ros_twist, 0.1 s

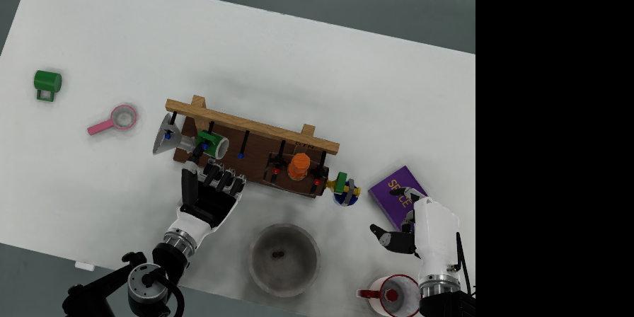R 391 -190 109, 24 85 -46, 97 -24 6, 56, tips -57 125 164, -63 198 180, -59 123 127, -78 125 114, -99 131 105. L 415 111 128, 91 20 37, 42 -32 -85, 35, tips 5 115 197, 6 183 201, 20 129 150, 41 136 144, 62 141 138. Camera 199 -2 1002, 23 7 -97, 28 -96 0

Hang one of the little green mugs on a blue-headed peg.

right_twist: {linear: {x: 0.000, y: 0.000, z: 0.000}, angular: {x: 0.00, y: 0.00, z: 0.00}}
right_gripper: {position: 0.063}
right_thumb: {thumb_x: 0.000, thumb_y: 0.000, thumb_z: 0.000}
right_index: {index_x: 0.000, index_y: 0.000, index_z: 0.000}
right_middle: {middle_x: 0.000, middle_y: 0.000, middle_z: 0.000}
right_ring: {ring_x: 0.000, ring_y: 0.000, ring_z: 0.000}
right_little: {little_x: 0.000, little_y: 0.000, little_z: 0.000}
left_twist: {linear: {x: 0.000, y: 0.000, z: 0.000}, angular: {x: 0.00, y: 0.00, z: 0.00}}
left_gripper: {position: 0.063}
left_thumb: {thumb_x: 0.000, thumb_y: 0.000, thumb_z: 0.000}
left_index: {index_x: -0.002, index_y: 0.009, index_z: 0.000}
left_middle: {middle_x: 0.000, middle_y: 0.000, middle_z: 0.000}
left_ring: {ring_x: 0.000, ring_y: 0.000, ring_z: 0.000}
left_little: {little_x: 0.000, little_y: 0.000, little_z: 0.000}
